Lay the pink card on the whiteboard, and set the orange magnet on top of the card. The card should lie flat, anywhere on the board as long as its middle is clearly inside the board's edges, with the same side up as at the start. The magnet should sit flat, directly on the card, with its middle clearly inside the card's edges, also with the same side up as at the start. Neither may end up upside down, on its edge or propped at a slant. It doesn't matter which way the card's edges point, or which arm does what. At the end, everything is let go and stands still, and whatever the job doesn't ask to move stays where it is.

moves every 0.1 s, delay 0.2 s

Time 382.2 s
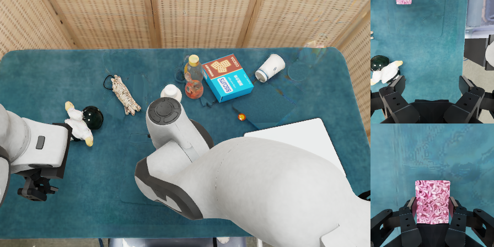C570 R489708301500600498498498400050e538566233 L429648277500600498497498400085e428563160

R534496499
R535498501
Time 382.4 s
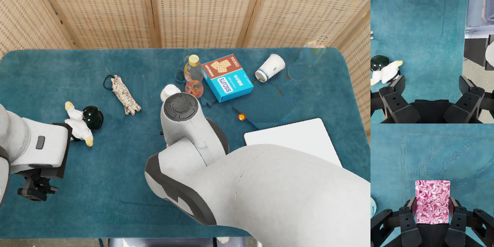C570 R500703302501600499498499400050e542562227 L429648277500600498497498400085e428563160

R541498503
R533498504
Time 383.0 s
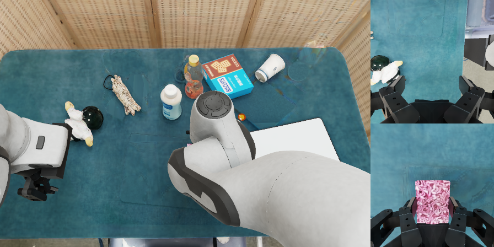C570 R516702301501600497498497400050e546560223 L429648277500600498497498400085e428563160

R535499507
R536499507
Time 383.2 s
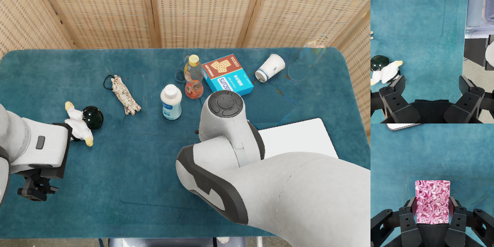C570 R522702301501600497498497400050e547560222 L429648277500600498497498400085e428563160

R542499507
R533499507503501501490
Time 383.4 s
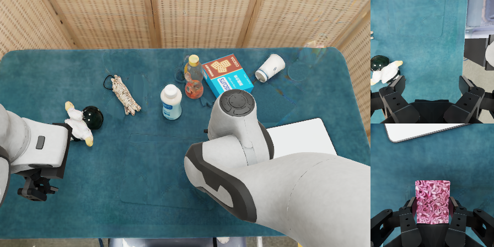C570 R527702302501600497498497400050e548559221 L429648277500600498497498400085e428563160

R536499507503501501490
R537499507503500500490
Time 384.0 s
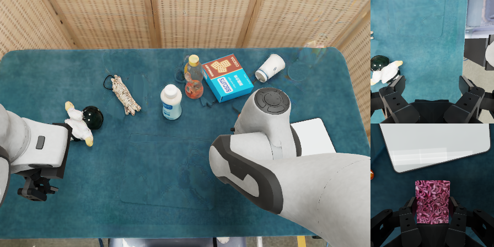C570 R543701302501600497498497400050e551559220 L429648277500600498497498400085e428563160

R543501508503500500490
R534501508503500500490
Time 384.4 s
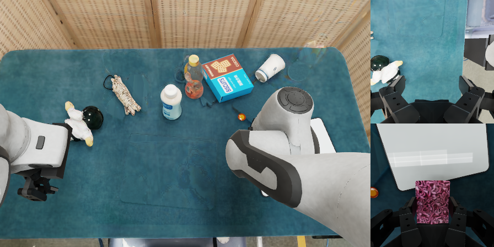C570 R556701303500600497498497400050e554559220 L429648277500600498497498400085e428563160

R543509510
R534509510
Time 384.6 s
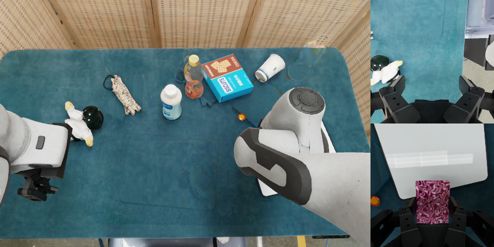C570 R561701303500600497498497400050e555559220 L429648277500600498497498400085e428563160

R533518511
R529525513
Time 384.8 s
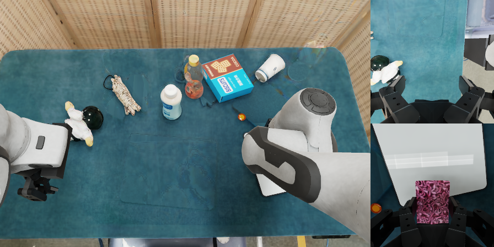C570 R567701303500600498498498400050e556559220 L429648277500600498497498400085e428563160

R528530514
R527531514
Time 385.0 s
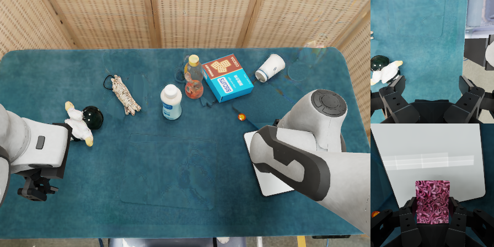C570 R571702302500600498498498400050e557559221 L429648277500600498497498400085e428563160

R522526515
R515525516
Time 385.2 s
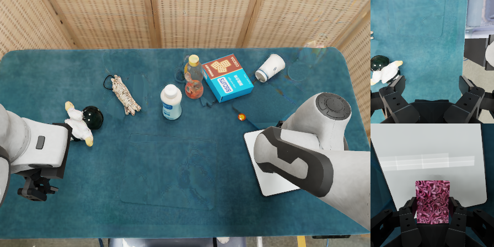C570 R574704302500600499498499400050e558560223 L429648277500600498497498400085e428563160

R510523517
R507522516
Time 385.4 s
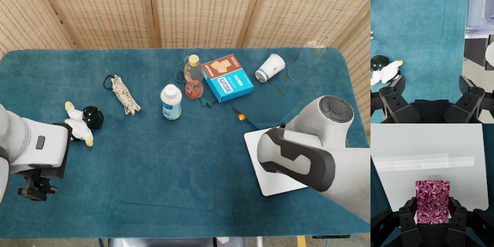C570 R577707302500600498498498400050e560561225 L429648277500600498497498400085e428563160

R507522515
R507521514
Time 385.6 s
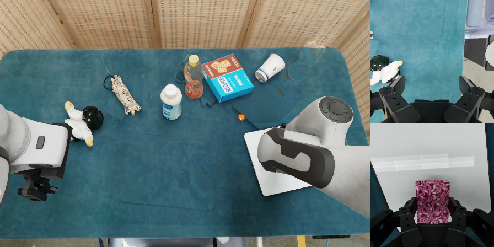C570 R578709302500600498498498400050e560562227 L429648277500600498497498400085e428563160

R508520514
R508520514
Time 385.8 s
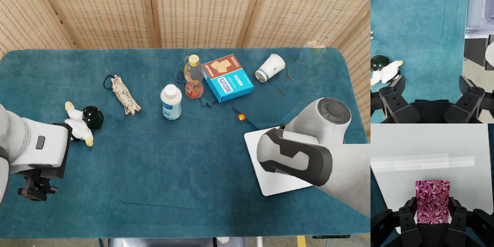C570 R578711302500600498498498400050e561563229 L429648277500600498497498400085e428563160

R508519514
R508516514
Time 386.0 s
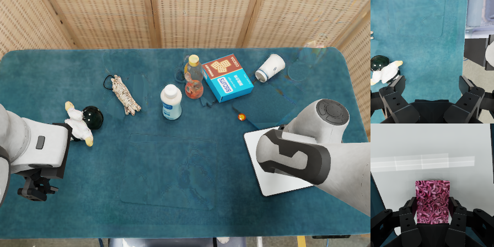C570 R578712302500600498498498400050e561563230 L429648277500600498497498400085e428563160

R508514514
R507512514
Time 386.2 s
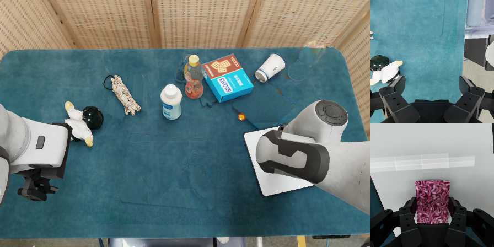C570 R578713302500600498498498400050e561564231 L429648277500600498497498400085e428563160

R507510514
R507510514
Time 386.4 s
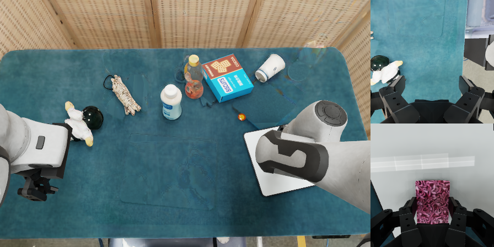C570 R578714302500600498498498400050e562564232 L429648277500600498497498400085e428563160

R507510514
R506510512
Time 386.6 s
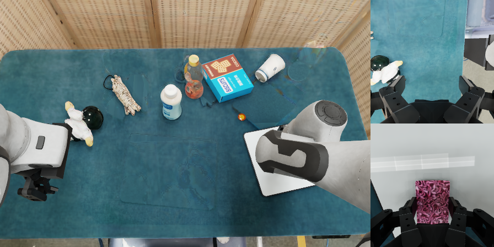C570 R578714303500600498498498400050e562564232 L429648277500600498497498400085e428563160

R504509508
R501506504
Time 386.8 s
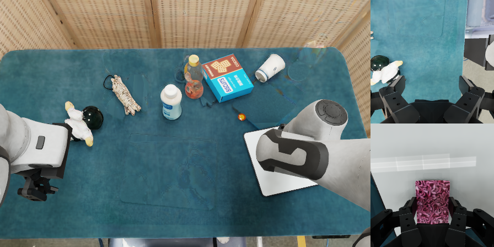C570 R579715304500600499498499400050e562565233 L429648277500600498497498400085e428563160

R499502501
R498498500
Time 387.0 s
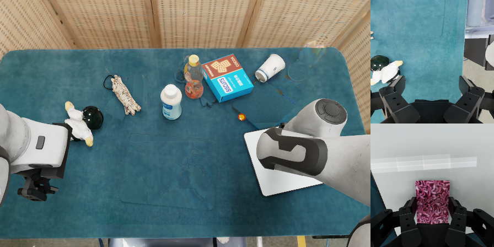C570 R580717306500600499498499400050e563566235 L429648277500600498497498400085e428563160

R498496499
R498495499
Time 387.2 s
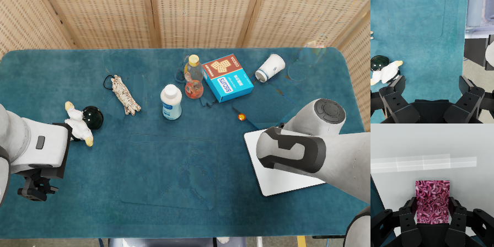C570 R580718306500600499498499400050e563567237 L429648277500600498497498400085e428563160

R499496498
R500496498
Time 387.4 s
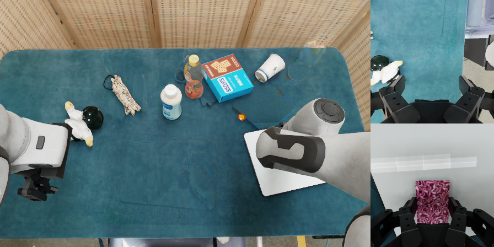C570 R580718306500600499498499400050e563567237 L429648277500600498497498400085e428563160

R500496498
R500496498
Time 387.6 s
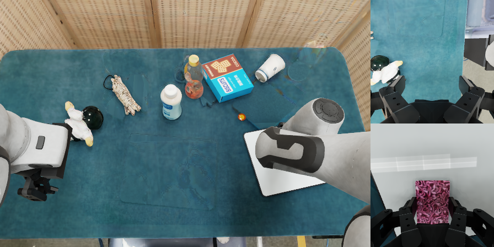C570 R580718306500600499498499400050e563567237 L429648277500600498497498400085e428563160

R500496498
R500497497
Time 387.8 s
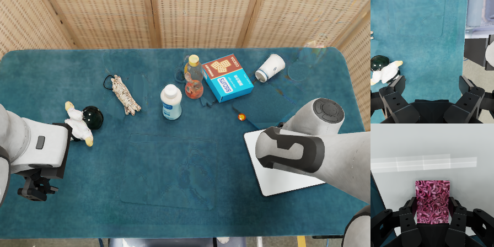C570 R580718307500600499498499400050e563567237 L429648277500600498497498400085e428563160

R500498496
R499499495
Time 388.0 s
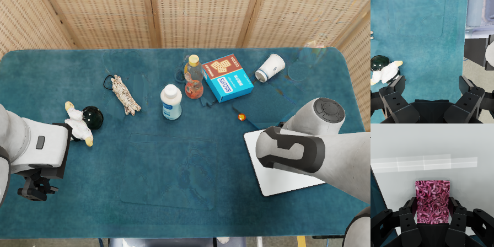C570 R580717307500600500498500400050e563567236 L429648277500600498497498400085e428563160

R499500495
R499500496
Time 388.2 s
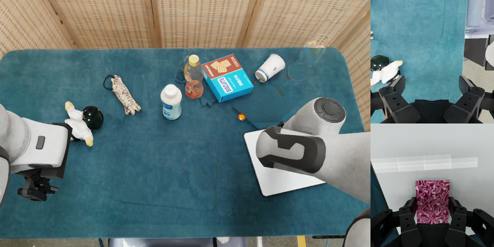C570 R580717307501600500498500400050e563567236 L429648277500600498497498400085e428563160

R499500497
hold
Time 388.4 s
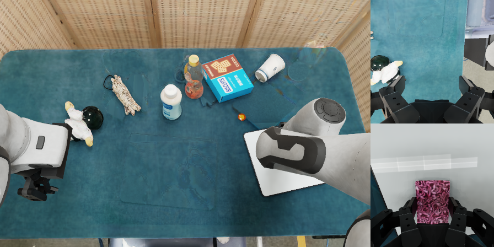C570 R580717306500600500498500400050e563566236 L429648277500600498497498400085e428563160

hold
hold
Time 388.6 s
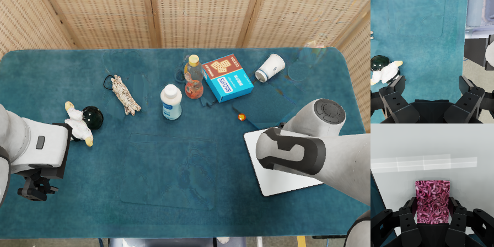C570 R580717306500600500498500400050e563566236 L429648277500600498497498400085e428563160

hold
R500503501
R500506501
R500506501
R500506501
R500506501500501500526
R500506501500501500526
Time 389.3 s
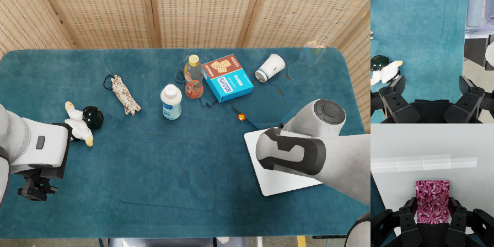C570 R580717306500600500498500400050e563566236 L429648277500600498497498400085e428563160

R500506502500500500526
R501506502500500500521
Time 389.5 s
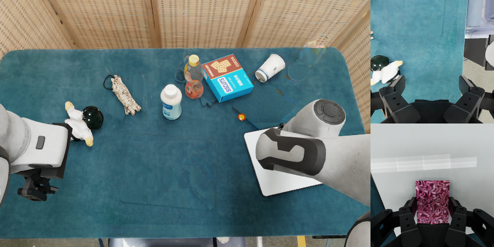C570 R580717305500600499498499400053e563566236 L429648277500600498497498400085e428563160

R501505502500500500509
R501504503
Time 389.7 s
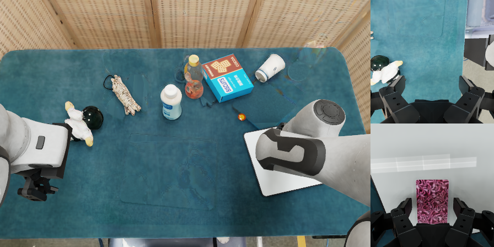C570 R580717305500600499498499400072e563566236 L429648277500600498497498400085e428563160

R501503504
R501501504
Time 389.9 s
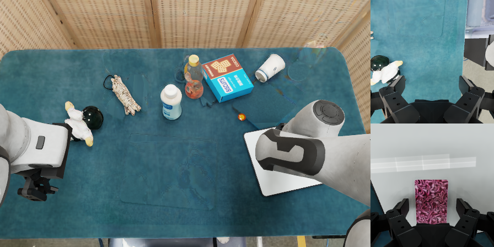C570 R580718305500600499498499400076e563566236 L429648277500600498497498400085e428563160

R501500504
R501499504
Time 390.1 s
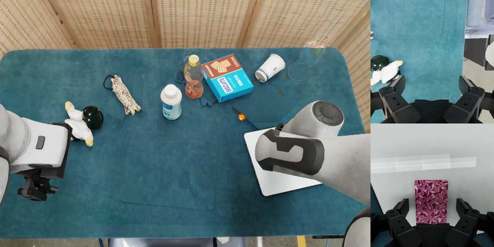C570 R580719305500600499498499400076e563567237 L429648277500600498497498400085e428563160

R501499503
hold
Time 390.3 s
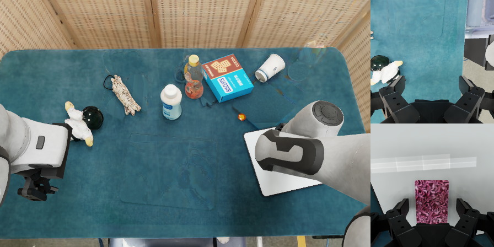C570 R580719305500600499498499400076e563567237 L429648277500600498497498400085e428563160

R500487501
R499474501
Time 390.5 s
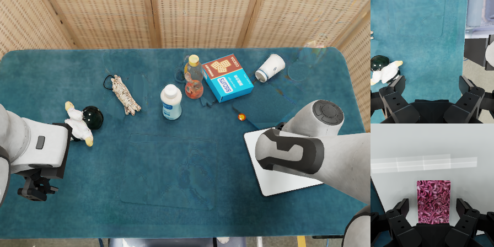C570 R580718306501600500498500400076e563567237 L429648277500600498497498400085e428563160

R489458512
R479443522
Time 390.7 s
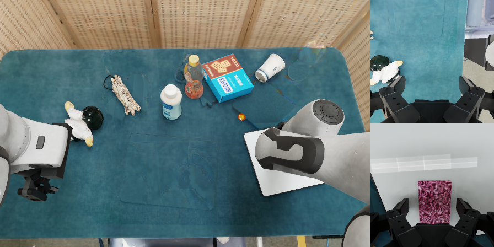C570 R580718306501600500498500400076e563567237 L429648277500600498497498400085e428563160

R470447530
R464458533
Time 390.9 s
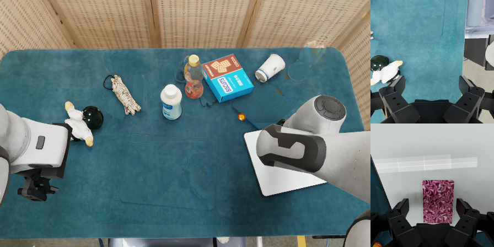C570 R580714309501600500498500400076e562566235 L429648277500600498497498400085e428563160

R464472532
R473486520
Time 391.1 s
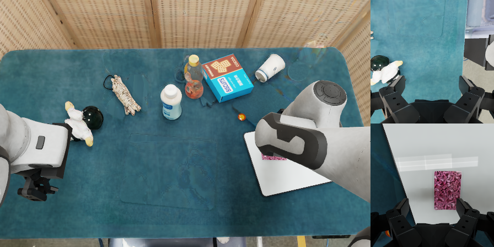C570 R576707315501600500497500400076e560564233 L429648277500600498497498400085e428563160

R476495521498500501480
R476502525498500501480
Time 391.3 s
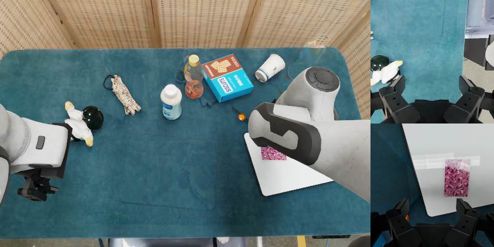C570 R571703319501600501498501400076e559564232 L429648277500600498497498400085e428563160

R473505531498500501480
R477505527498500500494
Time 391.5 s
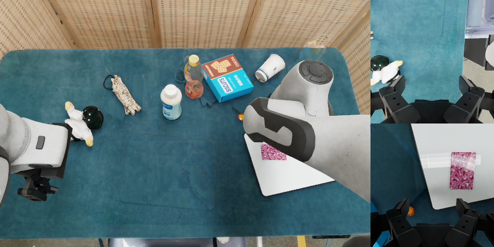C570 R568701323501600501498501400076e558564233 L429648277500600498497498400085e428563160

R476512527
R478516525
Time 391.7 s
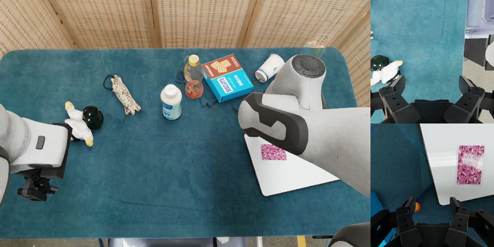C570 R565701327501600502497502400056e557565235 L429648277500600498497498400085e428563160

R479518524
R481517522
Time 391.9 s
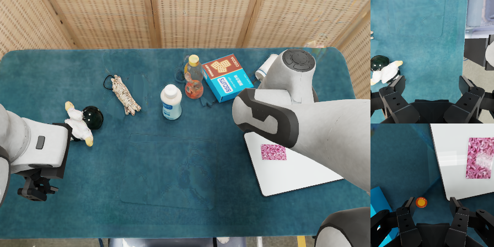C570 R560703332501600502497502400056e556568240 L429648277500600498497498400085e428563160

R486512516
R491511510
